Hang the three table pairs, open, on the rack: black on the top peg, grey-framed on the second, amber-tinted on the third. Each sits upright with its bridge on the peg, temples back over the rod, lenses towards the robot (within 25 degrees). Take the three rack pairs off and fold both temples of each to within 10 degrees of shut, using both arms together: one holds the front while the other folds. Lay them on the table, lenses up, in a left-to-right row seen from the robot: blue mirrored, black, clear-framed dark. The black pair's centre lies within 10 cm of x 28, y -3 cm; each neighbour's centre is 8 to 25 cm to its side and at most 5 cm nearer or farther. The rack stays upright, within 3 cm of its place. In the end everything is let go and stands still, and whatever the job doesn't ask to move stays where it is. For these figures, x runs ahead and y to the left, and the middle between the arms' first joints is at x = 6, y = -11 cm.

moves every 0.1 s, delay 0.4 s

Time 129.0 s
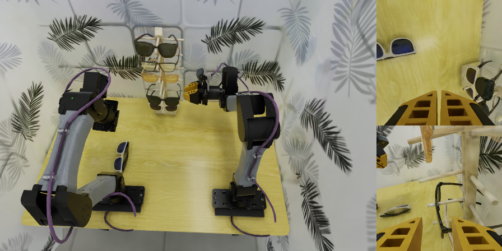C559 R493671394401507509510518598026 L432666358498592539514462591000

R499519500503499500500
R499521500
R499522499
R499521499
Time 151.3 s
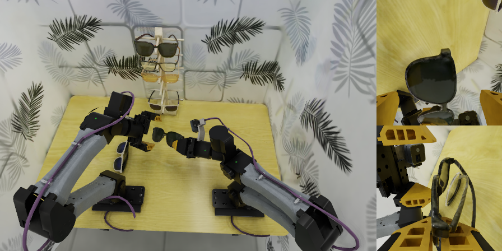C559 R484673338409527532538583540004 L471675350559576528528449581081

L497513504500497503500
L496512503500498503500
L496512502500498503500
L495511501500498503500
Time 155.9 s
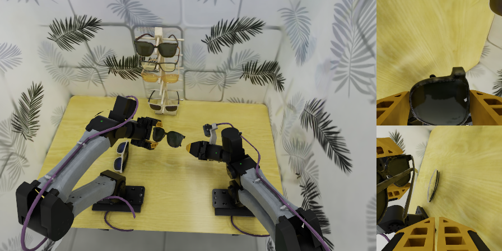C559 R494687341411533532543585532000 L472681351558577528526450582055

R510476506506503504500
R525474500506502504500
R528477495504500503500
R525489494504494500514 L498504501501507505490
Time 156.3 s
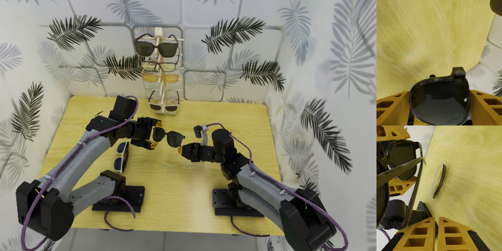C559 R488687339410532529541584536000 L472681351558577528526450582055

R520498494503489498506 L496509501502514509490
R514504507509486497505 L495511501503520512490
R504501516517482498500 L493512501503522513490
R497498525524480499508 L492512500503524513490
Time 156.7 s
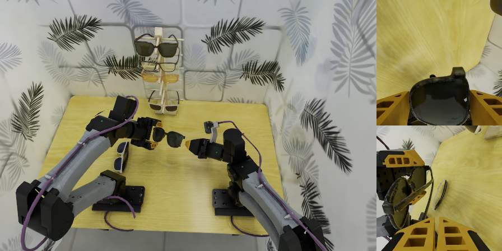C559 R496679342412524540541582541002 L472681351557577528527450582055

R496489534533481500507 L491510500504524513490
R497481543540482500508 L490513499504525514490
R498479546543483500505 L489515498504524515490
R499482546542483500508 L488515499504524516490
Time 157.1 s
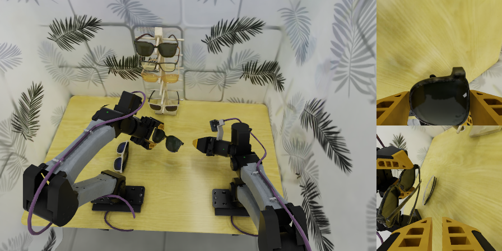C559 R502687346411530534543581541007 L471685351552583517547454575055

R500487543540484500506 L488514499504524516490
R498492542537484500507 L488514499503525516490
R497496541535484499505 L488515497503525517490
R493501539532485499505 L488515497503525517490
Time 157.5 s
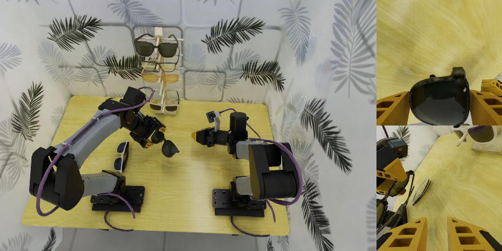C559 R502690359407525528537568563017 L469688352546589508569459560055

R491505537529486500500 L487515497503524517490
R492505524521489501500 L489511497502518513490
R489508523518490501500 L489510497501517513490
R484509524518489501500 L489510497501518514490
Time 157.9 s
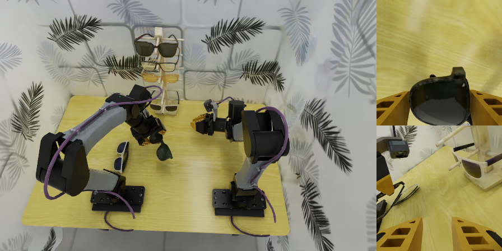C559 R501691376404518523529542586026 L467693353533594501587469537055

R482510523516489501500 L490510498501516513490
R481513523515490501500 L489512497501516513490
R481514523514490501500 L488512497501515513490
R481514523513491501500 L489512497500514512490
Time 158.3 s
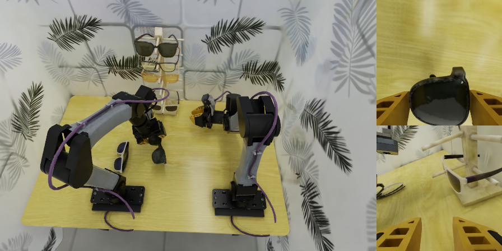C559 R499696386403516521524525594027 L466696353523597498595478520055

R486509513509492501500 L490518497500512511490
R491503502506494501500 L490521498500510510490
R495500498503495501500 L492521498501507508490
R496501497502495501500 L492522497500505507490
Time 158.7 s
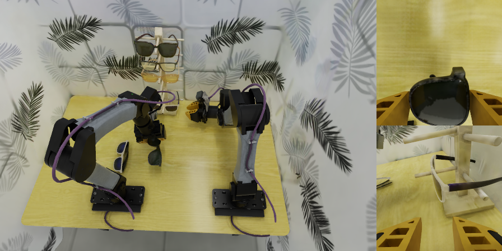C559 R494701395402514517519513597027 L464699353514599496599486504055

R496501497501495501500 L493522496500503505490
R495501497500495502500 L493521496500502505490
R496502497499496502500 L494519496500501504490
R497504496497497501500 L494518496500501504490
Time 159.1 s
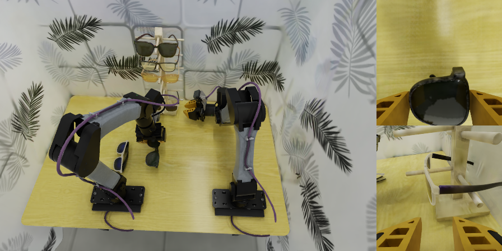C559 R493702396402514516518508598027 L464703353509599496599490497055

R498503497498498501500 L494518496500501504490
L494518495499500504490
L494516495499500504490
L494513495499500504490
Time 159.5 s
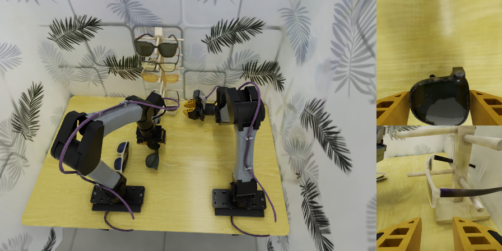C559 R492702396402513514515506599027 L463706353509600496600491496055

L494510495499500504490
L493509494499500504490
L493509493498500505490
L493509493498500505490
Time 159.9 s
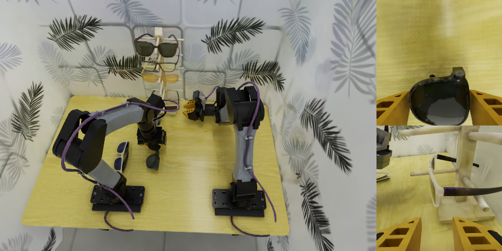C559 R492702396401512512513507599027 L463709354509600497599491495055

L494507494498500504490
L495504496
L497502498
hold
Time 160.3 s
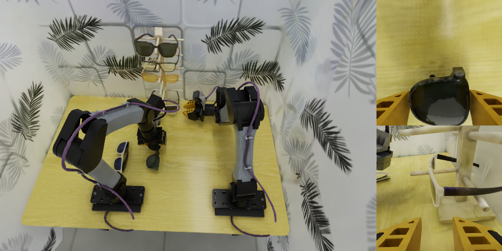C559 R492702396401512512513507599027 L463710353507600496600493495055

hold
hold
hold
R494502500499498501500 L500500500500500500519
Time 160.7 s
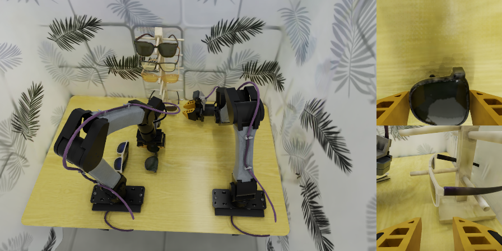C559 R492702396401512512513508599027 L462712352505600495600495495055

R488504500498496502500 L500500500500500500519
R483504499498495502500 L500500500500500500513
R482502497498494502500
R484499497500494502500 L500485500
R486497498501495502500 L499470500
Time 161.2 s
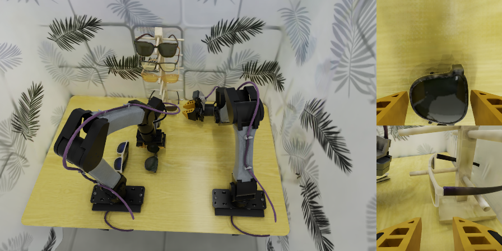C559 R491703396401512511512509599027 L462712352505600495600495495066

R488498498501496501500 L499458500501499500500
R488499498501495501500 L490450503503495498486
R487499500501494501500 L479450501503490498486
R490500500500494500500 L476461497501490499492
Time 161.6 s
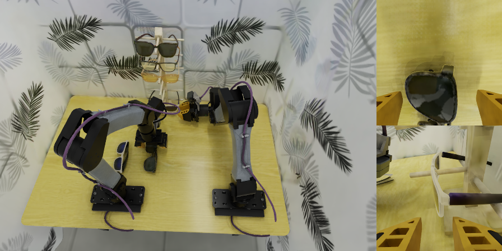C559 R485705395401511505507512599027 L462711352505600494600495495073

R494502498499496500500 L469467498501487499479
R499503496 L465470498502485498480
R501504495 L467472500503485498490
R501504496 L467470501504485497479
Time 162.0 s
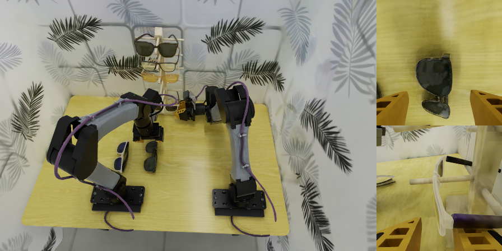C559 R480704395400510501502510599027 L459700354507600498600493499060

R501504496 L470471501504487497479
R501504496 L471471501504488496490
R501504496 L482476500504493497500
R501503497 L486478499503495497480
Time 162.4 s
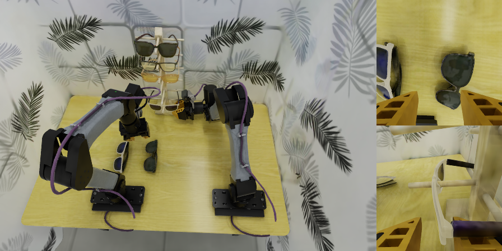C559 R479703396400509499500510599027 L448693354507600501598493518030

R501502498 L487480499503496497480
R501502498 L486479501504495496495
R501501499 L489479501505496496500
L493480500505497496500
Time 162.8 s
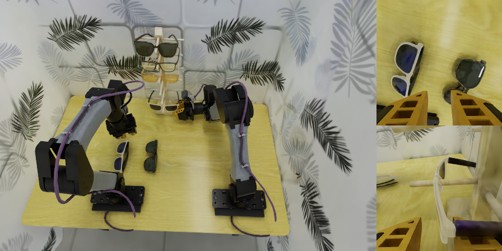C559 R479704395400510498499511599027 L440689354507600504595492530012

L495481500504498496500
L495481500504498496500
L495481501504498496500
L496482501504498495500
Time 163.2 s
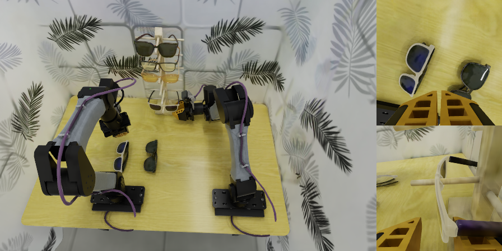C559 R479704395401510497499511599027 L435687355507600506593492537000

L499483500504499495500
L501485500504500496500
L503486500504501496500
L504486500504501496500
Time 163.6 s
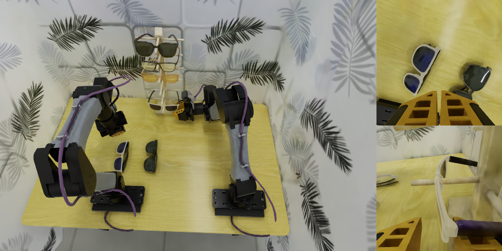C559 R479704395401510497498511599027 L432685355506600507591492540000

L504486500504501496500
L504486500504501496500
L503488500504501497500
L502493500502501498500
L502497499
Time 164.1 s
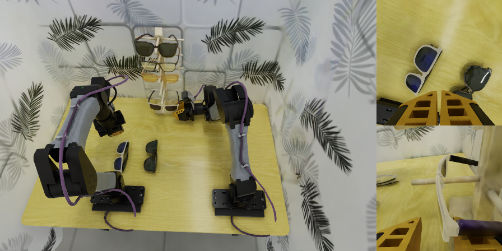C559 R479704394401510497499511599027 L431685355507600507591491542000

L501500500
hold
hold
hold
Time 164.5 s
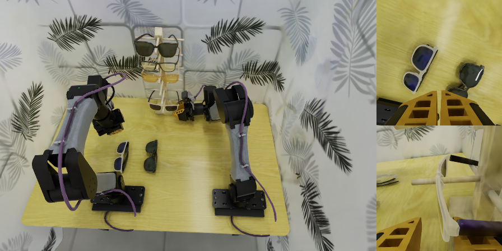C559 R479704394401510497499511599027 L432681355509599511591487540000

R500500500500500500473
R500500500500500500473
R500500500500500500491
hold
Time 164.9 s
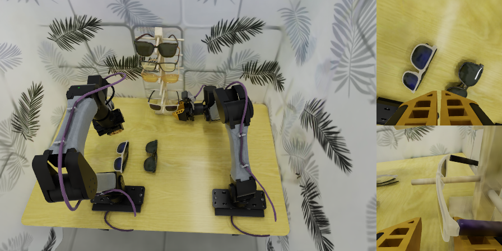C559 R479704394401510497499511599027 L432681355510599510591487540000

hold
hold
hold
hold
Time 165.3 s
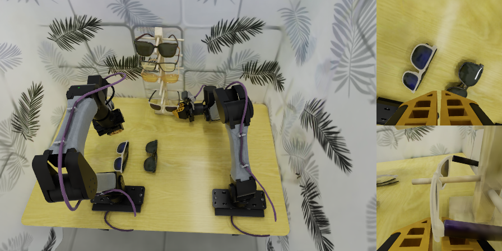C559 R479704394401510497498511599005 L432681355510599510591487540000

R500494500502500499496
R500488501503499499496
R500482501505499498496
R500476502506499498496
R500476503506499499496
R500479505505500500496
R499481506506500500496
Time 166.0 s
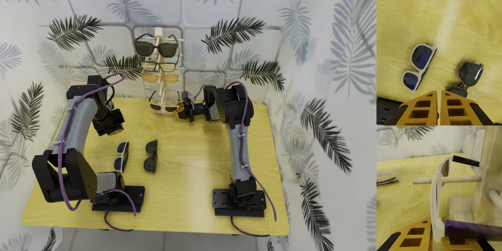C559 R479704394401510497498510599005 L432681355510599510591487540000

R499480507506500501496
R498480507506500501496
R499480507506500501496
R499481507506500501496
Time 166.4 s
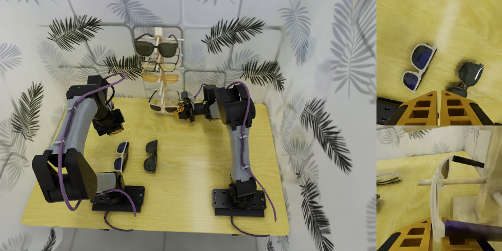C559 R480704393401512496497511599005 L432681355510599510591487540000

R499485507505500501496
R499491504504500500496
R499498501
hold
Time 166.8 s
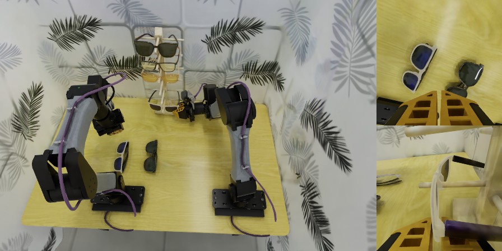C559 R480702393401512496497509600005 L432681355510599510591487540000

hold
hold
hold
R499500497506501500496
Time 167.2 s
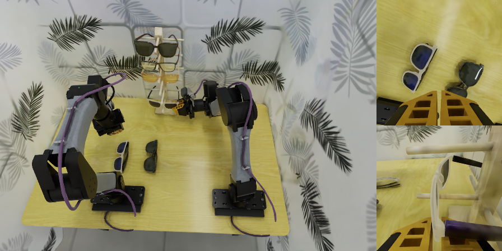C559 R479698395401511496497505600005 L432681355510599510591487540000

R497498494512501500496
R497500487515501500496
R496501481516501499496
R495503478517501499496 L504498505499495498500
R494503477518501498496 L508495509499490496500
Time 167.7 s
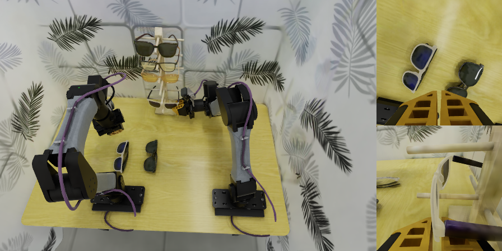C559 R479698394401511497497504600005 L432681355510599510591487540000

R495504478519501498496 L511493514499487495500
R496505479519501498496 L514491515499485494500
R496505479517502498496 L518491515499484493500
R496504477514502498496 L519491515498484492500
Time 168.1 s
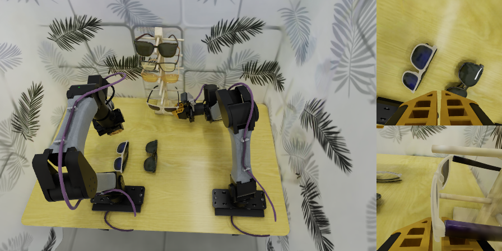C559 R479698389401512498497492600005 L432681355510599509590487542000

R496501472510502499496 L520490515498483491500
R495498468507502500496 L520490515498483491500
R496498462503501500496 L519491513498485491500
R497499459499500500496 L518492511498486492500
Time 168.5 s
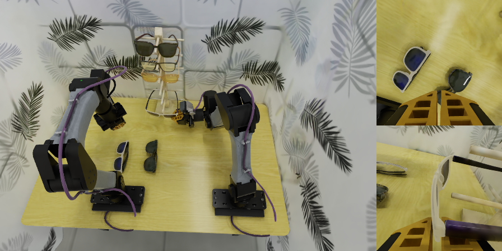C559 R479700382401514500497479598005 L434679360511599510583485554000

R498499461496500500496 L516493509498488492500
R498496460495501501496 L516494508499488493500
R497493459495503501496 L516494509499489493500
R497490457495503501496 L517493510499489493500
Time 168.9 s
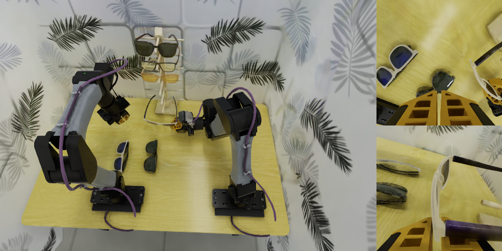C559 R478700370401515500496474597005 L438677365515598511572482566000

R500478465498508498496 L517492512498488492500
R504469473502513496496 L518492512498488492500
R506472482502514495496 L516493510499489493500
R510481486499517491496 L518494508499490493500
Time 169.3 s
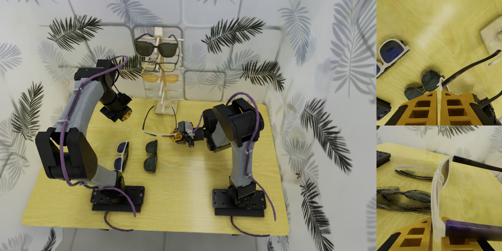C559 R478699356401515497494480598005 L440676368517598512563480575000

R513492486493520487496 L520494507499490493500
R514498486491519486496 L520494508499492493500
R515501487491520485496 L523494505500493494500
R515512492488520483496 L525495501500495495500
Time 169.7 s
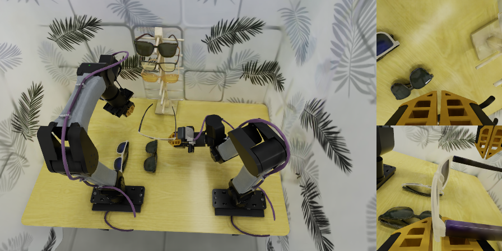C559 R478684347401513506501468595005 L443674371520597512554479582000

R514510495490519484496 L526495499500496495500
R512505500493517487496 L521495499500496496500
R509509505494513490496 L520495499501497496500
R506513508494510492496 L520495498501498497500
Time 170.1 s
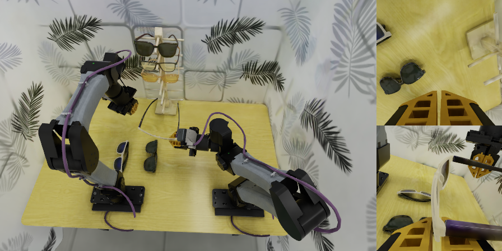C559 R482672340404519522514464592005 L448673373522597513546478586000

R504510509496507495496 L519495497502499497500
R501503508498505498496 L516495497502499498500
R499498507500504499496 L513495497502498498500
R498496507500503500496 L512495497502499498500
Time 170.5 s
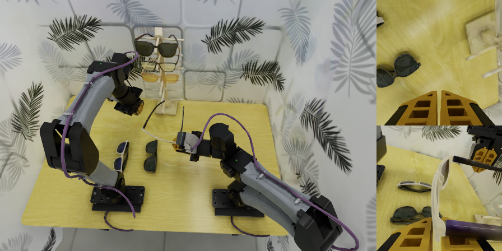C559 R484672338409527530519465592005 L453673372523597512544479587000

R498496506 L512495497
R499498504 L512495496
R499498502 L509496497
R499496501 L506496498503499499500
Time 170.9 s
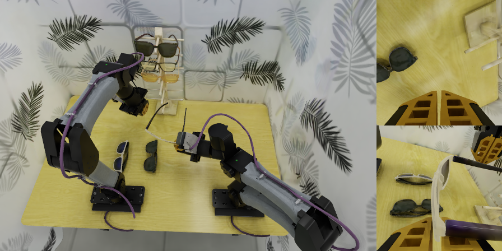C559 R485674339411532533521466592005 L457673371524596512544479587000

R499496501 L503496499503499499500
R499496501 L503496498
R499496500 L503496498
R499496500 L503496497
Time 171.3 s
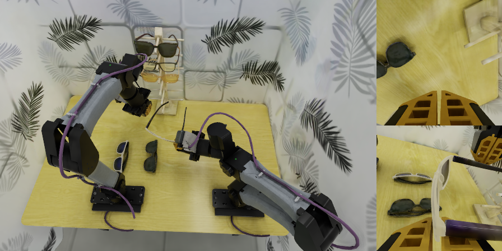C559 R485674340412533534523467592005 L460673371524596512544479587000

R499497500 L502496497
R499498500 L500498498
hold
L499503499
